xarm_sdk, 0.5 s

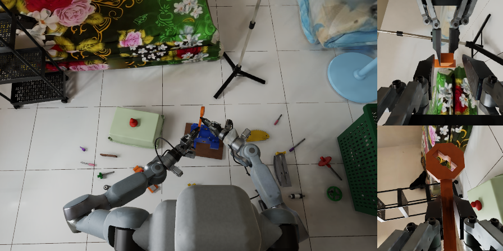R 499 -19 320, 64 74 -18, -15 -11 -98, 14. L 439 1 325, 75 -66 -5, -16 -11 -98, 32. Camera 59 51 1515, 32 0 -95, 0 -100 0
right.set_servo_cartesian([499.1, -18.9, 320.1, -100.4, 2.3, -41.3])
right.set_gripper_position(116)
left.set_servo_cartesian([439.4, 1.0, 325.1, -92.6, -10.6, -131.1])
left.set_gripper_position(272)

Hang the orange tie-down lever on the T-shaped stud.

right.set_servo_cartesian([498.9, -19.2, 319.2, -100.6, 2.4, -41.3])
right.set_gripper_position(0)
left.set_servo_cartesian([441.9, -1.0, 325.9, -92.4, -10.7, -131.1])
left.set_gripper_position(0)
